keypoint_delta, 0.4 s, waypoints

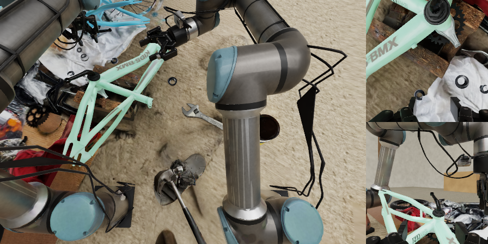R -150 543 476, -85 0 -52, -52 1 85, 76. L -388 559 546, 0 100 1, -97 1 -26, 55. Camera 762, -1 94 33, 100 1 0

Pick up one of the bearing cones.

R500500500498500504502500496 L326629486498500516503500484
